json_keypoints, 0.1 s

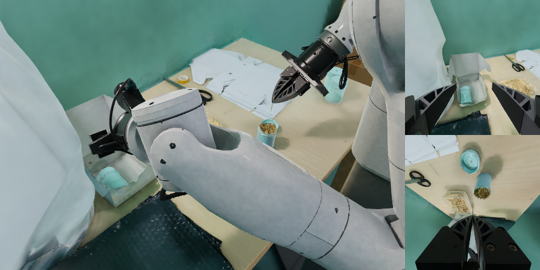R 260 -49 152, 34 62 -71, -94 27 -22, 1. L 365 313 222, 80 -21 -57, -26 -97 0, 80. Camera -36 539 616, 49 -54 -68, -74 -68 0
{"right": {"points": [219.0, -123.1, 237.3, 269.7, -52.0, 154.4, 250.4, -46.5, 149.9]}, "left": {"points": [269.0, 337.9, 289.7, 351.8, 264.3, 221.7, 377.3, 361.0, 221.7]}}

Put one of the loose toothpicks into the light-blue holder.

{"right": {"points": [211.3, -133.5, 224.3, 267.2, -58.8, 148.2, 249.2, -50.6, 145.6]}}
